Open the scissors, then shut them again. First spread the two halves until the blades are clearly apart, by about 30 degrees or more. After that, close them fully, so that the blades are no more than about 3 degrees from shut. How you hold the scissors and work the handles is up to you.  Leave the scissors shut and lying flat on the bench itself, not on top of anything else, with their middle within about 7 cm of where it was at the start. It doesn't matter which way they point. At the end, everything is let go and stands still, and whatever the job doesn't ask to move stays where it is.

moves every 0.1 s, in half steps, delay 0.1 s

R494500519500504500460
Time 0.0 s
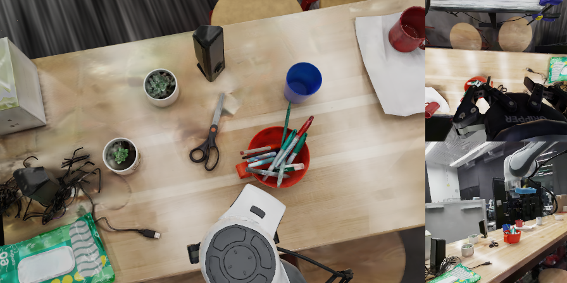C577 R507690247503600503403503478088e553591139

R489500539500508500460
R479500575500516502460
R471500608498522502460
R461508643498528500466
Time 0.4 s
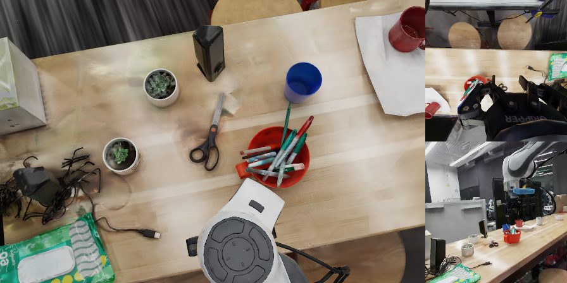C577 R506690251502600503402502481062e551590144

R456516664496530499475
R450536675496532499484
R449552677494534501494
R453582662494534501500
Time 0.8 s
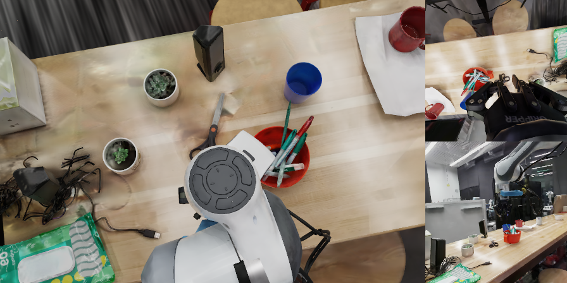C577 R500693273501600503400501498032e544588167

R457604646496534501500
R466630615496534499500
R472646588498534500500
R480642559498532500500
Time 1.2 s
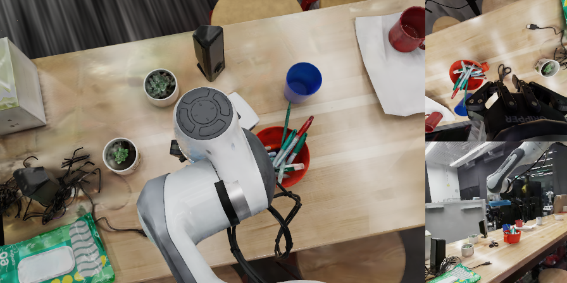C577 R496708288501600500401501513033e540592188

R487630540500530502500
R494598527500524500500
R499572522502518500500
R502538519502512498500
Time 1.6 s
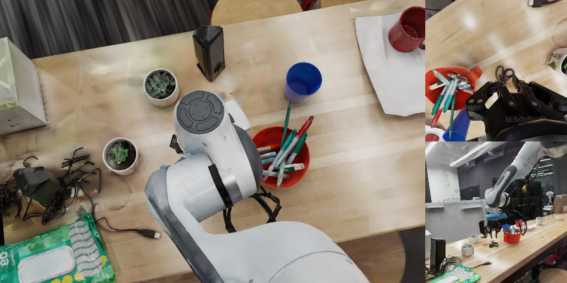C577 R494728292500600498403500526033e537598203

R500512516504508499500
R500498516
R501492515
R501492513
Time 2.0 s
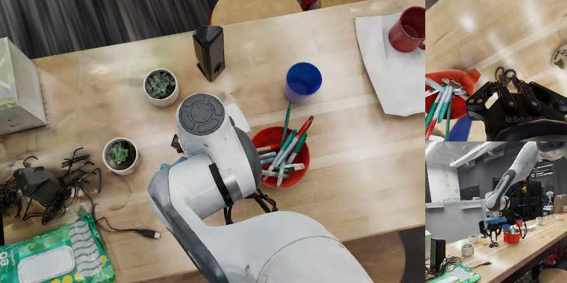C577 R494732293499600498404500529033e536600206

R502494511
R502494509
R501496506
hold
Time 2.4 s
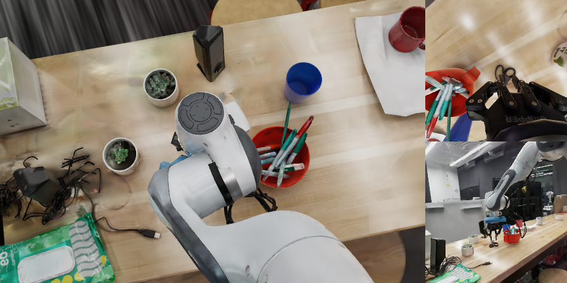C577 R494731294500600500405500530033e536600206

hold
hold
hold
hold
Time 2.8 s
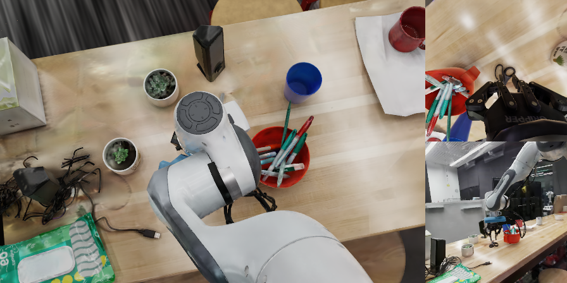C577 R494731295500600500405500530033e536600206

hold
R502506498
R502512500500496500500
R502518500
R500524502
R500526502498494500500
R500528502498494500500
R499526504
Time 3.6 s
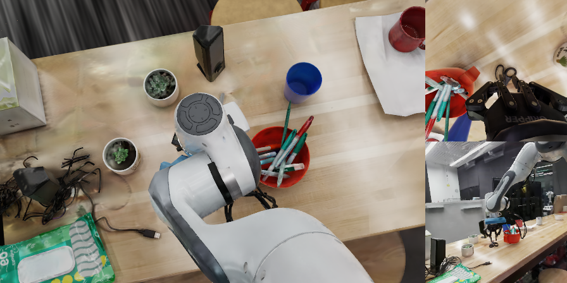C577 R494733294501600500404501529033e536601207

R499526506
R499522506
R499522506
R497522503
